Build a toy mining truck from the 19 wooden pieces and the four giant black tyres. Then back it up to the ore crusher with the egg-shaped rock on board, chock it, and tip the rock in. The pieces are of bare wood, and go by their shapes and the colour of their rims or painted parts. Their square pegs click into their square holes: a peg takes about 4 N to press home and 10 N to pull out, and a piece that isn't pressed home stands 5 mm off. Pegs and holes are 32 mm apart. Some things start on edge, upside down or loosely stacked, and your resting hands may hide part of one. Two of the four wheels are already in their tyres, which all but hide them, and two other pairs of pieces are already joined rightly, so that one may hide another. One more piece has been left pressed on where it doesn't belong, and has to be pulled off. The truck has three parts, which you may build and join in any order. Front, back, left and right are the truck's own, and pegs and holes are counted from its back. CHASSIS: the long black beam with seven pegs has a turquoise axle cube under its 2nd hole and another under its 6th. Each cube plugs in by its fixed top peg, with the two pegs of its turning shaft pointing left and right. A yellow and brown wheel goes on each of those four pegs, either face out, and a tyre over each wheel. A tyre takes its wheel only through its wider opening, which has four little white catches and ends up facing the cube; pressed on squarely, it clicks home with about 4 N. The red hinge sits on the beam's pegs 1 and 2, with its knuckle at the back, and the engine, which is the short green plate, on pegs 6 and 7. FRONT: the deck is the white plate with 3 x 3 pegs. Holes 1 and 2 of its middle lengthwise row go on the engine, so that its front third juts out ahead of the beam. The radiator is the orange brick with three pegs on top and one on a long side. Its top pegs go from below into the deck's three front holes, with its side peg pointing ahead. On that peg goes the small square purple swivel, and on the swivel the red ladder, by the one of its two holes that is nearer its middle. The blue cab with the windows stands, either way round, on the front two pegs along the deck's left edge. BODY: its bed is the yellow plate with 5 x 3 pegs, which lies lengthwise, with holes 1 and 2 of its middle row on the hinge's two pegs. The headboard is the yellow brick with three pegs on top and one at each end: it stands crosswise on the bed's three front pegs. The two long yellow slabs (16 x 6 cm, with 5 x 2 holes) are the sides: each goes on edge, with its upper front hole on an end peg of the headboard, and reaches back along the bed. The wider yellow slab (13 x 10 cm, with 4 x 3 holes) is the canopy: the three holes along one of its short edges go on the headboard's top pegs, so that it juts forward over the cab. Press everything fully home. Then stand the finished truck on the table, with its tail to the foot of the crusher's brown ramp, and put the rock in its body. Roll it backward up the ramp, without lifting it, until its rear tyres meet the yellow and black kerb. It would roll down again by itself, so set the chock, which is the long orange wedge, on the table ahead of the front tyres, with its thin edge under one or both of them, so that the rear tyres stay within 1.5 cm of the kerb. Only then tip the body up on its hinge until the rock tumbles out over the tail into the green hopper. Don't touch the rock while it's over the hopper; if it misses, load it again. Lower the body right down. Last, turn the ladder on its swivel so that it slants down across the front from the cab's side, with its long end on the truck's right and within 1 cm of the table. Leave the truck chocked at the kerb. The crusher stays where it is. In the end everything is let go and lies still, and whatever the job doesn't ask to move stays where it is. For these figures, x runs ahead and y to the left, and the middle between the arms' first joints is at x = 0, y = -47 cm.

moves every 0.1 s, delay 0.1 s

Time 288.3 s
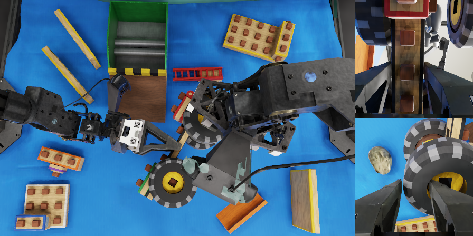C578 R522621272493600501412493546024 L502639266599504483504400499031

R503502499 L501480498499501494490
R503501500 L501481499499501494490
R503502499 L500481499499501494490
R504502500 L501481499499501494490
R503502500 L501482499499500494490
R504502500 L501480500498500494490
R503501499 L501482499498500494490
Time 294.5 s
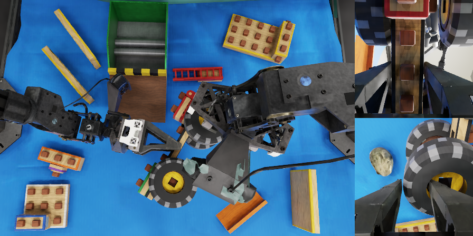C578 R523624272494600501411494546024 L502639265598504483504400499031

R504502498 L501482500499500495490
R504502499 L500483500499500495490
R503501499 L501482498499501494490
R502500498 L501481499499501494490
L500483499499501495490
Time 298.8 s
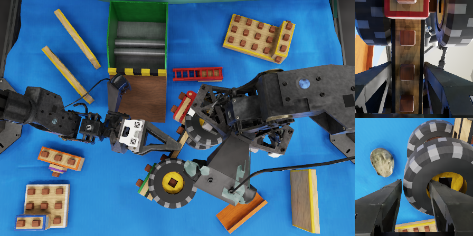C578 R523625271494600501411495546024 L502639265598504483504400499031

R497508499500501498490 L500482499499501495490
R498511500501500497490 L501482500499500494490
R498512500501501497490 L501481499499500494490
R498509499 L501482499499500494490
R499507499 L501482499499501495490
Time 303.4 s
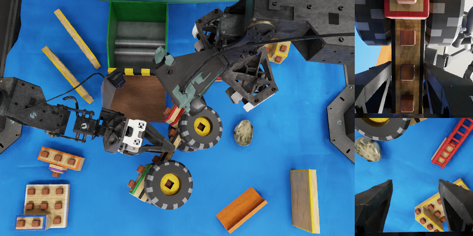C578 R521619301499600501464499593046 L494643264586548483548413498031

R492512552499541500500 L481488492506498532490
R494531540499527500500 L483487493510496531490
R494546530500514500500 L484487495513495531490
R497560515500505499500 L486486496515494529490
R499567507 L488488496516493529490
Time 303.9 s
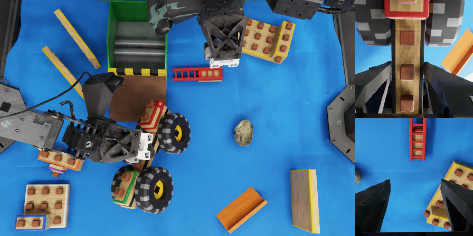C578 R519632314499600500494500600049 L485645262552585498585448491031

R501567504 L488493497518491529490
R502567503 L488494498520490529490
R503557502 L491496499519490524490
R502549502 L494496500518490520490
R502529503 L497501501512494510490
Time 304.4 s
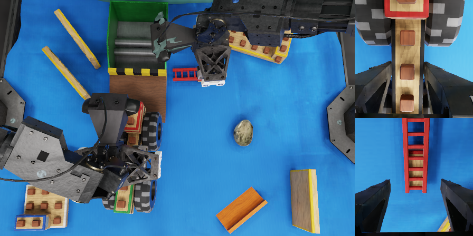C578 R518657314499600500494499600049 L478648261507596529600494496031

R502515503 L500504501506497502490
R503507502 L504505501502499497490
R502505503 L505508501501499497490
R502505502 L502504503
R503505502 L500498503
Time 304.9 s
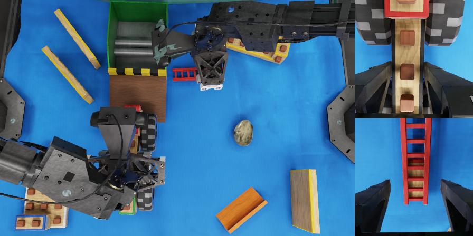C578 R518659314499600500494499600049 L478653260502595532600498498031

R502505501 L500494503
R502504502 L501495503
R502505503 L501494505
R503505502 L500495503
R503505502 L500495502
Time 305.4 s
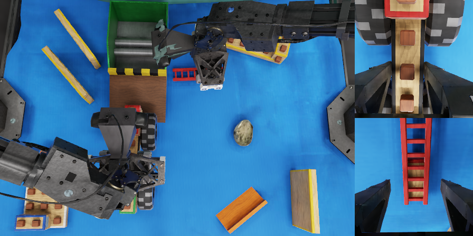C578 R518659314499600500494499600049 L478653261503594533600498498031

R502505502 L501494501
R502505502 L501493501
R503505502 L501494501
R502504502 L501494502
R503505502 L501494502
R502504502 L501494502
R502504502 L502493502
R503505502 L500495501
R502504502 L501494501
R502504502 L501495501
R503505503 L500494501
R502505502 L501494500
R503505502 L501494501
R502504502 L501494501
R502504502 L501497501
R502504502 L501501501
R502505502
R502504501
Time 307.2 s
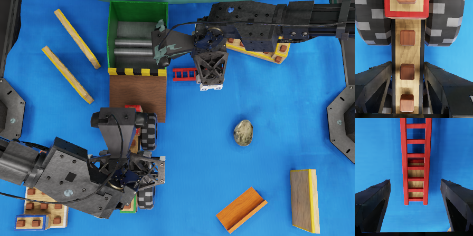C578 R518660314499600500494499600049 L478654261503594533600497498031

R502504503 L500498501
R502505503 L500498501
R503505502
R503505501
R502504503
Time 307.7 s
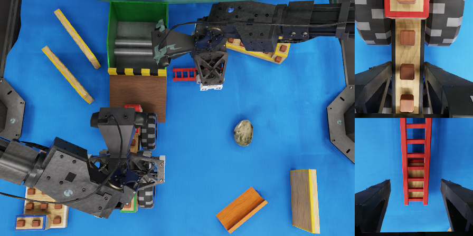C578 R519660314499600500494499600049 L478654261504594534600497498031

R502504503 L500498500
R503504502
R502504502
R502504502
R502504502
R502504502 L500498501
R502504502
R502504503
R501504502 L500499499
R502504502 L501498499
R503505503 L501497499
R502504502 L501498499
R502504503 L501498499
R502504502
R502504502 L501499500500500499517
R502504502 L500498499500500500517
R502505502 L501499500500500500512
R502505502 L500502499
R502504502 L500502499
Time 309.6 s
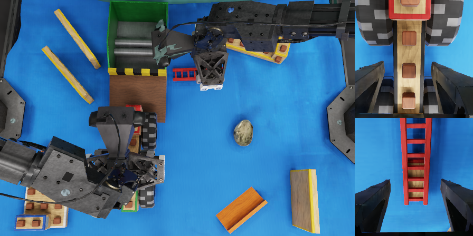C578 R519660314499600500494499600049 L478653261505594534600496498047

R502504502 L500502499
R503504501 L501502499
R502503502 L499486500
R503504502 L500467499
R501503502 L497462495498508502500
R501503502 L492467492496515505500
R501502501 L486483487494527508500
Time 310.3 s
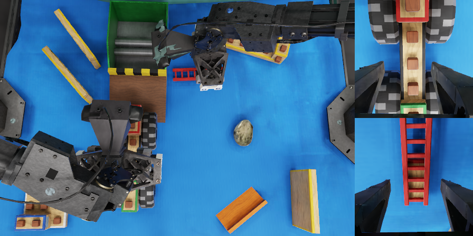C578 R519660314499600500494500600049 L476642261504594533599499490047

R502502502 L482493485493535510500
R502502502 L477502485493539510500
R501501501 L475505484493540510500
R501502501 L474507484493540509500
R501501502 L474507484493541508500
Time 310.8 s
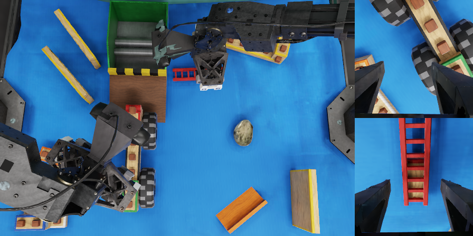C578 R519660314499600500495500600049 L466639255506598519575508435047

R502502501 L474507484493541507500
R501501502 L475507484493540506500
R502502501 L475508484494540505500
L474508483493541504500
R501501501 L473508484493541503500
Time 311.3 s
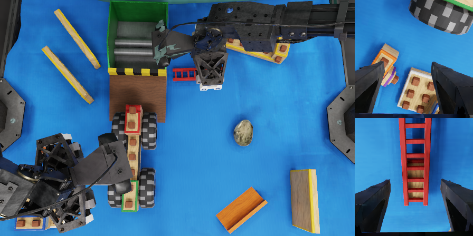C578 R519660314499600500495500600049 L455639249507600505518503402047

L475508483493541501500
L475508484494541500505
L475508483494541499505
L474508483494541498500
L474507483493540498500
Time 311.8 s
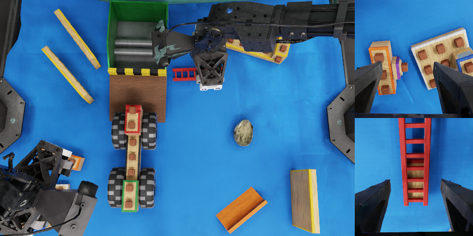C578 R519661315500600500495500600049 L442640243507599489446495416051

L474508483493540497500
L475508483494539495500
L475508483494539494500
L474508483494540493500
L476509484494539492500
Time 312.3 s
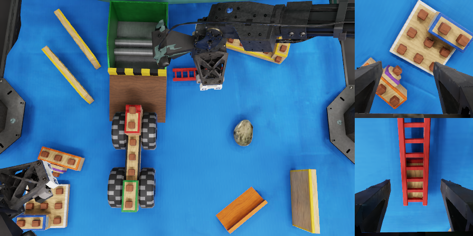C578 R519661315500600500495500600049 L432641238507597477408497461051

L477511485494539491500
L482529488496527494500
L487546490497514498500
L493551493499505501500
L496549497
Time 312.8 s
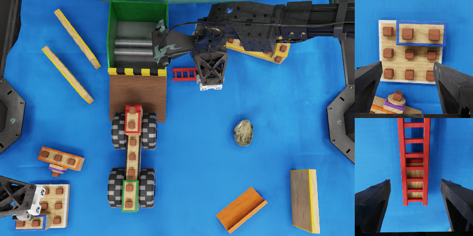C578 R519661315500600500495500600049 L425652234507594468400507500051

L498533498
L498519499501499503500
L497511500501499503500
L497510500501499503500
L498509500501500503500
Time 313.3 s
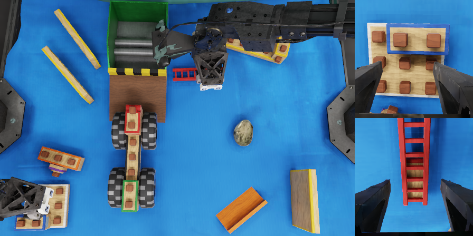C578 R519661315500600500495500600049 L425658234507594467400507500051

L498509500501500503500
L498509500501499503500
L498507500501499503500
L498508500501499503500
L498509501502499503500
L498509501502499503500
L498509501502499503500
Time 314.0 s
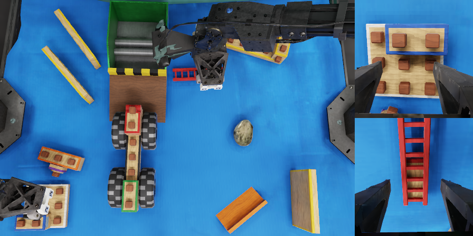C578 R519661315500600500495500600049 L425658234507594467400508501051

L498508499501499503500
L498508500501498503500
L498508500501499503500
L498508500501499503500
L498508500501499503500
L497513500502498505500
L494519502504498507500
L493521503505498508500
L495520503504497507500
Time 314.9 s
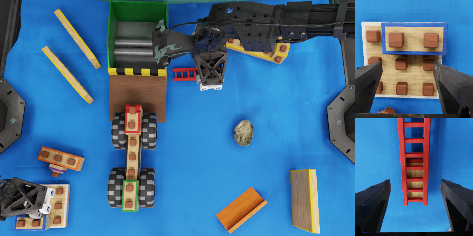C578 R519661315500600500495500600049 L424661234504595470400504500051

L496516501503498506500
L496515501503498505500
L495515502503498505500
L495516503504499505500
L495516503504499505500
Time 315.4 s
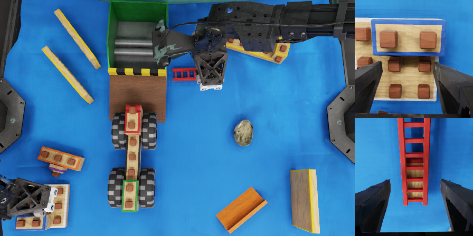C578 R519661315500600500495500600049 L423664235500596473400500499051

L494516504504498506500
L495513503503498505500
L497511502502498504500
L497509501502498503500
L497508501502499503479
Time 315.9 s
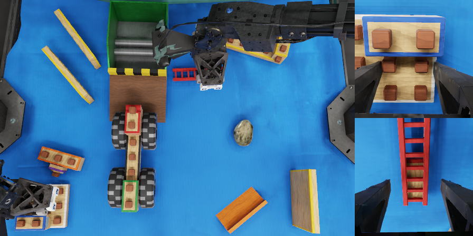C578 R519661315500600500495500600049 L422666236498597475400498499051

L498508501502499503479
L497508501501499503486
L497508501501499503486
L497508500502499503486
L497508501502499503490
L498508501501499503490
L497508501501499503490
L497508501502499503490
L497508501502498503490
L497508501501499503490
L496509501501499504490
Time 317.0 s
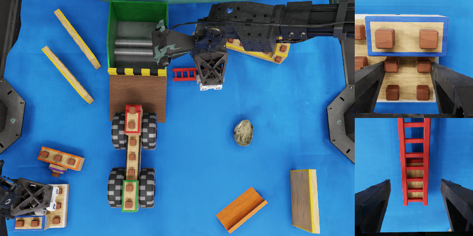C578 R519661315500600500495500600049 L422666236498597475400498499045

L497508501501498503490
L498508500501499503490
L498508501502499503490
L497508501502499503490
L497508501502499503490
L497508502502498503490
L497508501501499503490
L497509502502498504490
L498508501501498503490
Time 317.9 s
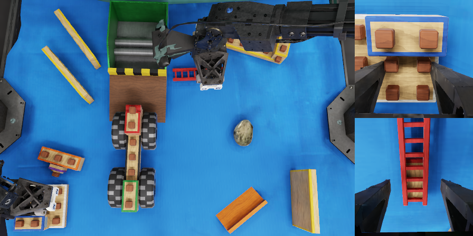C578 R519661315500600500495500600049 L422666236498597475400498499045

L497508501501499503490
L497490501501499503490
L496473501502499503490
L499458501501496502490
L501452503501494501490
L499467507502482501490
L499482509503470501490
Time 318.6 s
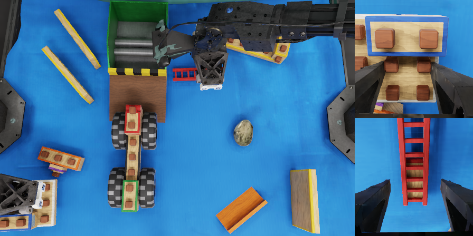C578 R519661315500600500495500600049 L421651239499598478401496488045

L498494512503465501490
L496499516502464501490
L494503519502463500490
L493504520502463500490
L493504520501464499490
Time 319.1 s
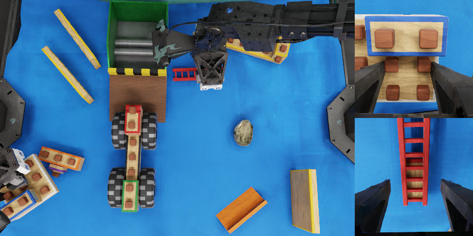C578 R519661315500600500495500600049 L419647246513598483426499433045

L493504520500464499490
L493504520499464498490
L493504521499464498490
L496505513500478499490
L498506506502492501490
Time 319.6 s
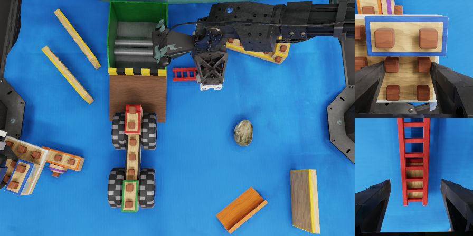C578 R519661315500600500495500600049 L416646254526596490472497404045

L499506501503499502490
L499505500502500502490
L499505499502500502490
L499506499502500503490
L499506499502500503490
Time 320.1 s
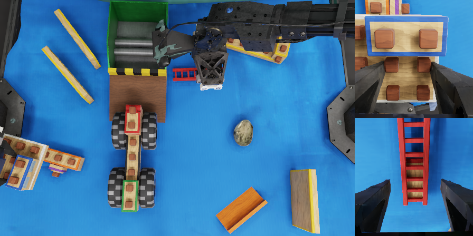C578 R519661315500600500495500600049 L416646255527596490473498404045

L499506499502500503490
L499506499503500502490
L500506499502501502490
L499506500503500502490
L499506499502500503490
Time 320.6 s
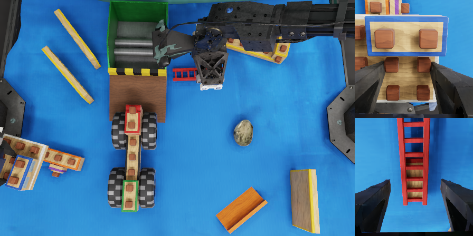C578 R519661315500600500495500600049 L416646255527596490473498404045

L499506499502500503490
L500505498502500502490
L500506499502500502490
L500505499502501502490
L499506499503501503490
L499506499503500503490
L499506499502501502490
L500505499502500502490
L500506499502500502490
L500506499503500503490
L500505498502500502490
L500506499502500503490
L500506499503500503490
L499506498502500503490
L499506499503500502490
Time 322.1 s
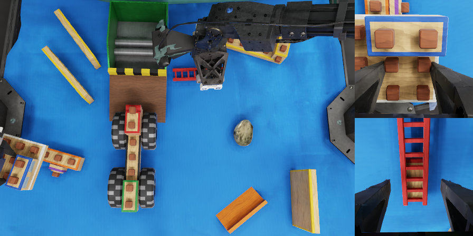C578 R519661315500600500495500600049 L416647255527596490473498404045

L501504499502501502490
L500505499502500503490
L500505499502500502490
L500505499502500502490
L500505499502500502490
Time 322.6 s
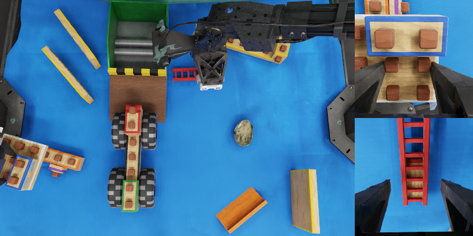C578 R519661315500600500495500600049 L416646255527596490472498404045

L500505499502500502490
L500505499502500502490
L513507506502500503490
L526509514502500503490
L533509518501497502490
L532509517501497502490
L528508513
L526506509
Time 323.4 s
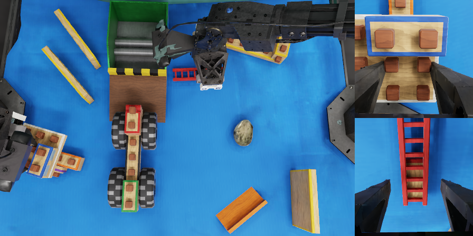C578 R519661315500600500495500600049 L427649262526596492471500404045

L523506507
L521504504
L515503502
L511506499
L507509499
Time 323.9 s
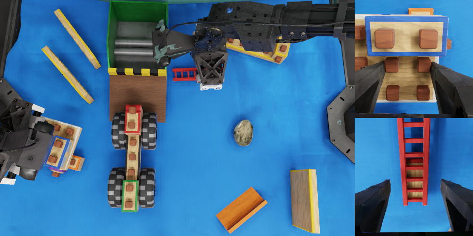C578 R519661315500600500495500600049 L433651265526596492471500404045

L506511498
L504512499
L502514500
L501516501500499504490
L501513501500499503490
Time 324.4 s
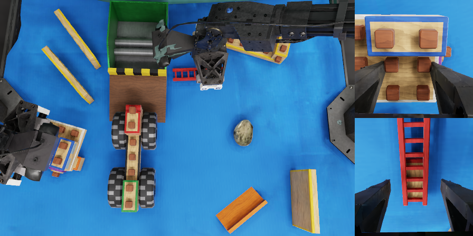C578 R519661315500600500495500600049 L434653265527596491471499404045

L500511501500499503490
L500508500500500503490
L500507500500500503490
L500507500500499503490
L500507501500499503490
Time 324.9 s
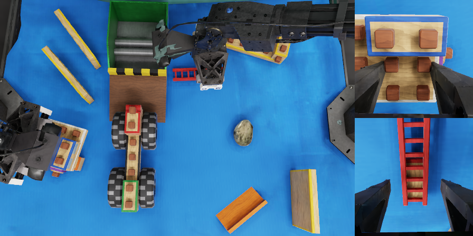C578 R519661315500600500495500600049 L434654265527596490471498404045

L500507500500499503490
L500507501500499503490
L500507500500499503490
L500507500500499503490
L500507500501499503490
L500507500501499503490
L499507500500499503490
L499507499500500503490
L500507499500499503490
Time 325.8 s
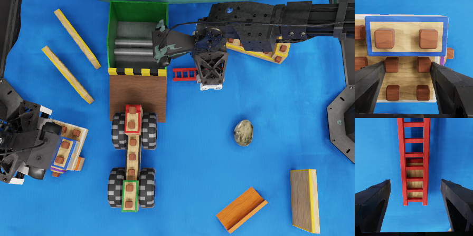C578 R519661315500600500495500600049 L434654265527596491472499404045

L499507499500500503490
L500506500500500503490
L499507500500499503490
L500507500500499503490
L500507500500499503490
L500507500500499503490
L499507501501499503490
L500507501501499503490
L500506499
L501506499
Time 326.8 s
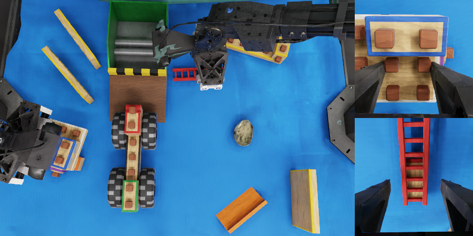C578 R519661315500600500495500600049 L434654265527596491471499404045

L500506499500499503490
L500506499500499503490
L500506499500499503490
L499507499500499503490
L500507499500500503490
L499508498500499503490
L499510497500499504490
L498510497500499504490
L499509498499499504490
L499508498500500503490
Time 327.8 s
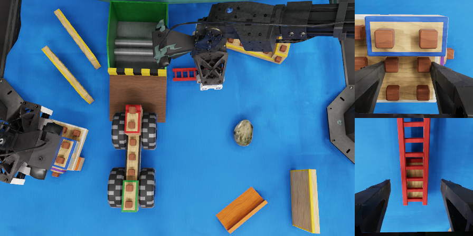C578 R519661315500600500495500600049 L434654265526596490472498404045

L500507499
L498508499500500503490
L499508499500499503490
L500507499
L500507499
L499507499500500503490
L499507499500500503490
L499507499500500503490
L500507499
L499507499
L500506498
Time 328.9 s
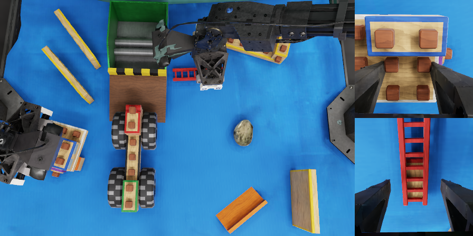C578 R519661315500600500495500600049 L434655265526596490472498404045

L499507500501499503490
L499507499500499503490
L500506499500499503490
L499507499500500503490
L499507500501499503490
L500507499500499503490
L500507499
L500506499
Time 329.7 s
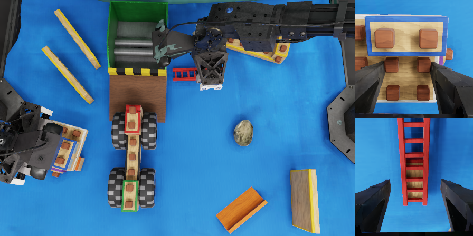C578 R519661315500600500495500600049 L434655265527596490472498404045

L499507499500500503490
L499507500501500503490
L499507500501500503490
L499507500501500503490
L500506499500500503490
L499507499500500503490
L499506499500499503490
L499507500501500503490
L499508500
L499508500
L499507500
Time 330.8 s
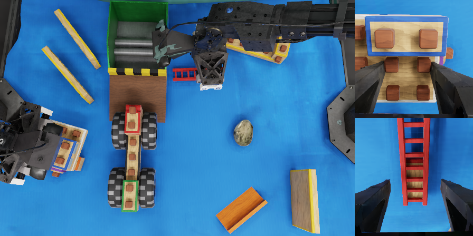C578 R519661315500600500495500600049 L434655265526596490472498404045

L499507499
L499507500501499503490
L499507499501500503490
L499507499501500503490
L498508499500500503490
L498507499500499503490
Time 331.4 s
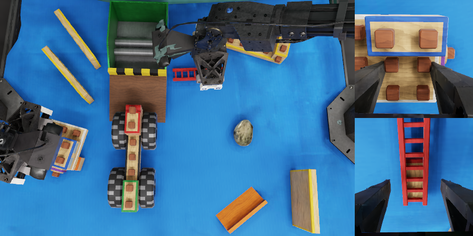C578 R519661315500600500495500600049 L434655265527596491472499404045

L499507499500499503490
L499507499500500503490
L499506498
L499506499
L499507499501500503490
L500507499
L500506498
L500506499500499503490
L499507498500499503490
L499507498500499503490
L498509498499499503490
L499508498499499503490
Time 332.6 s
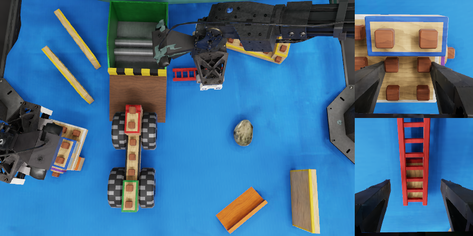C578 R519661315500600500495500600049 L434655265527596491472499404045

L498508498500499503490
L498510499501500504490
L497513500501500506490
L496515500502500507490
L496515500502500507490
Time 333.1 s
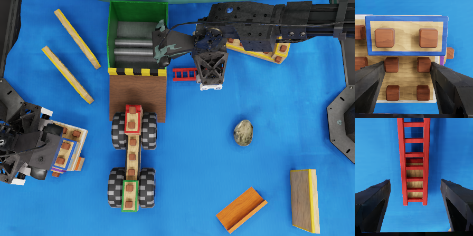C578 R519661315500600500495500600049 L434656265526596491472498404045

L496514501502499507490
L495514501502499506490
L494515502502499507490
L494514501502500506490
L495521502501500506490
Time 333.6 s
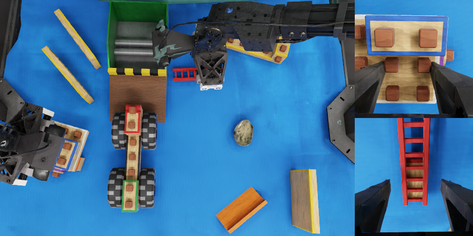C578 R519661315500600500495500600049 L435656265526596491472499404045

L496529501501500505490
L495527502501499505490
L500500500500500500490
L500500500
L499508500
